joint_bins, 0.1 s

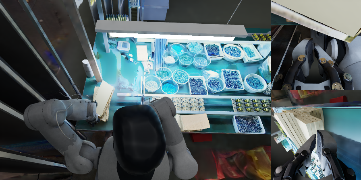R joints -139 117 101 -109 -67 -57 -26, 283 -266 66, -17 -74 -65, 20 62 -75, 0. L joints -68 -69 91 -137 -75 11 -25, 249 279 115, -1 0 -100, 4 -100 0, 0. Camera -88 0 1198, 50 1 -87, 4 -100 2

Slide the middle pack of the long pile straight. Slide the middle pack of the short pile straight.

117 130 124 133 136 130 137 0 140 129 126 130 129 129 137 0
